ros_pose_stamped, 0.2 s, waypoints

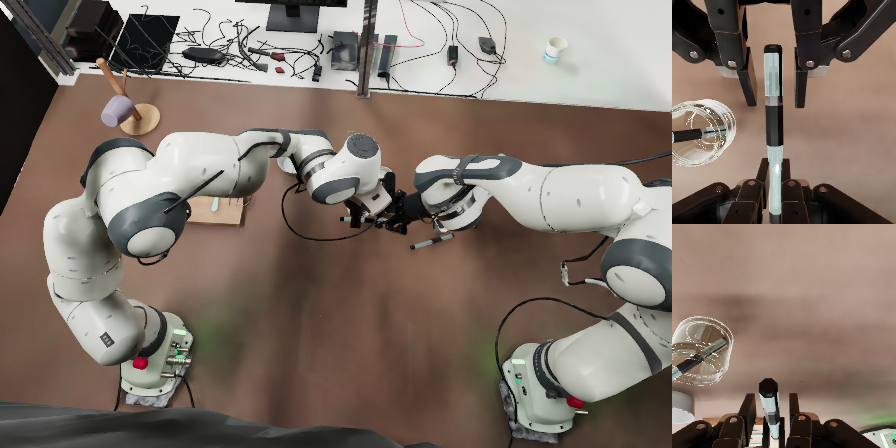R 362 -73 141, -2 66 -75, -100 -2 1, 30. L 362 -1 137, 0 -2 -100, -100 -1 0, 12. Camera -146 23 1168, 43 3 -90, 8 -100 1
right_pose: {position: {x: 0.3615, y: -0.0728, z: 0.1407}, orientation: {x: -0.666, y: 0.658, z: 0.253, w: 0.244}}
right_gripper: {position: 0.0301}
left_pose: {position: {x: 0.3619, y: -0.0011, z: 0.1372}, orientation: {x: 0.710, y: -0.704, z: 0.009, w: 0.008}}
left_gripper: {position: 0.0120}

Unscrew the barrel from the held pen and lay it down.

right_pose: {position: {x: 0.3626, y: -0.0724, z: 0.1494}, orientation: {x: -0.649, y: 0.640, z: 0.295, w: 0.288}}
right_gripper: {position: 0.0316}
left_pose: {position: {x: 0.3617, y: 0.0047, z: 0.1367}, orientation: {x: 0.707, y: -0.701, z: 0.063, w: 0.063}}
left_gripper: {position: 0.0004}
